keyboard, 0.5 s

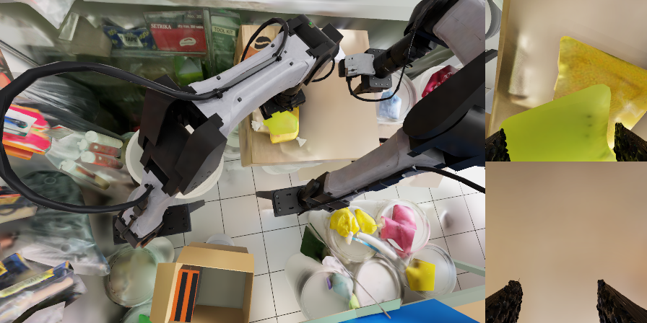R 380 480 324, -5 99 11, -2 -11 99, 53. L 129 485 236, 5 100 7, 91 -7 40, 67. Camera 564, 7 98 16, 100 -7 0

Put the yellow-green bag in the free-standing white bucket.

R> x1 L> w1 x40
